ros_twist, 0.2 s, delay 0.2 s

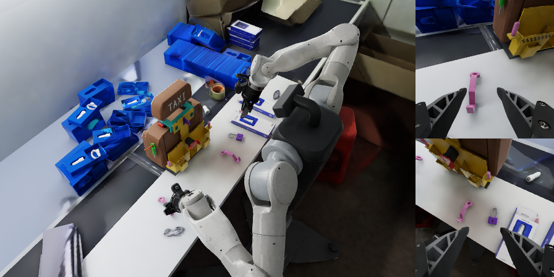R 306 -217 203, 20 23 -95, 46 -88 -12, 58. L 349 265 74, 65 -20 -73, -31 -95 -1, 56. Camera -124 705 1227, 36 -53 -77, -83 -56 0

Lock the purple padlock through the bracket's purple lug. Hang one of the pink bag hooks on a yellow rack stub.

right_twist: {linear: {x: 0.036, y: -0.014, z: -0.214}, angular: {x: -0.48, y: 0.58, z: -0.24}}
right_gripper: {position: 0.058}
left_twist: {linear: {x: 0.001, y: 0.018, z: 0.003}, angular: {x: 0.02, y: 0.05, z: -0.01}}
left_gripper: {position: 0.057}
